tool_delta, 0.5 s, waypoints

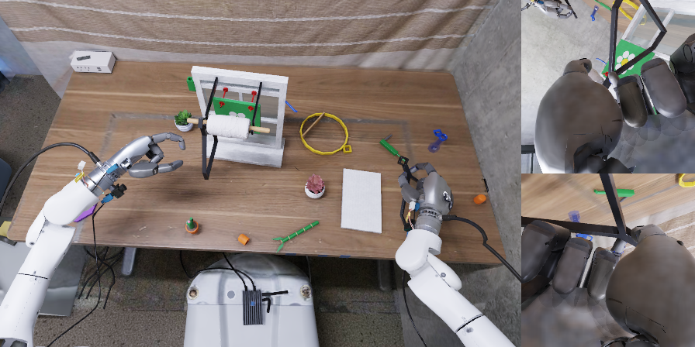R 412 814 420, -25 59 77, -92 11 -39, 9, tips -32 -156 228, -28 -171 228, -14 -149 135, 6 -152 126, 27 -155 120. L -199 701 405, 95 31 -4, 3 2 100, 31, tips -42 146 232, -42 184 232, -9 138 133, 10 140 129, 36 142 125. Camera 947, 0 89 45, 100 0 0

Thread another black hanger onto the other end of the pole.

R416612500470460482491t500500500l500500500 L572427580533554532511t499498501i498504501
